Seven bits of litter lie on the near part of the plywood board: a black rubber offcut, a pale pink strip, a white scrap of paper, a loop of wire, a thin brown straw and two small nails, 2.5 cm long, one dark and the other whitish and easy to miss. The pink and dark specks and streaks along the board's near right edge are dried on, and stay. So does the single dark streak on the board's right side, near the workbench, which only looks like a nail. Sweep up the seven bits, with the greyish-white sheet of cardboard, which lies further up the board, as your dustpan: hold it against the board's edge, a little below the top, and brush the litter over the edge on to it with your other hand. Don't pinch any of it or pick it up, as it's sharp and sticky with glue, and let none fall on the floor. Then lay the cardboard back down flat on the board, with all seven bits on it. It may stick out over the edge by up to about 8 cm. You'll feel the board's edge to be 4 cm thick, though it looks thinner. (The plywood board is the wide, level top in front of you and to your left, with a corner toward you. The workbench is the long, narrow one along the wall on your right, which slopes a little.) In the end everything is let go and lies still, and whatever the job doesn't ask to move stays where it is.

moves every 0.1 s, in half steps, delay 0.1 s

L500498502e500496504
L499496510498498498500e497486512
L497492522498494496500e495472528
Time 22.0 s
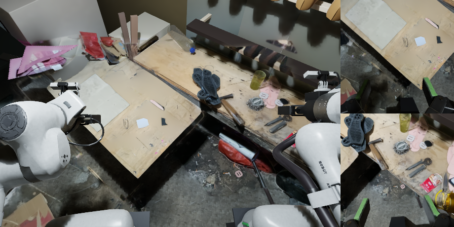C561 R600665344497588547600504500085e587622194 L418668338499588547600500503086e440620191

L496486540496492492500e491452549
L493480562493486490500e486432573
L492476583491484486500e483416599
L494480604489480485500e479402625
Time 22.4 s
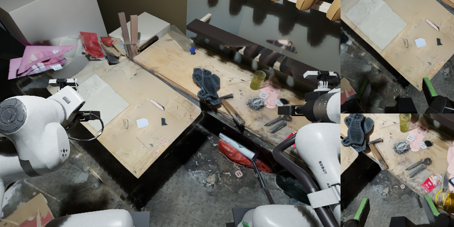C561 R600665344497588547600504500085e587622194 L416666343499589546600497507086e439615197

L495486624487478481500e474398652
L498498644483476481500e471398676
L499510662483474481500e470406698
L499526676481472481500e472418718
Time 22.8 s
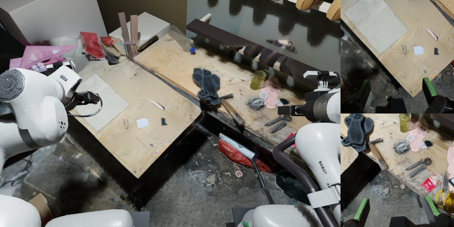C561 R600665344497588547600504500085e587622194 L415666358502591541598490518086e436604215

L502546688481470481500e472436734
L504566696479468481500e475458746
L507588702479468483500e479482753
L509608704479468483500e482506755
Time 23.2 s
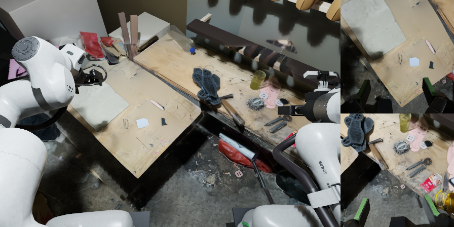C561 R600665344497588547600504500085e587622194 L414675381504594532593485533086e433596244

L513628700481468485500e485532753
L516648691481468485500e489558745
L518662679483468487500e492580733
L521674667483468489500e498598716
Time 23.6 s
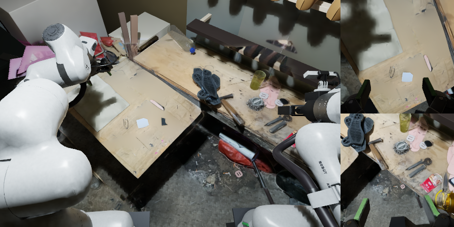C561 R600665344497588547600504500085e587622194 L416696405507597523586483548086e431600276

L522680651483470491500e501614698
L523682633485470491500e503624678
L522678617488472493500e504628656
L523670599490474493500e507628634
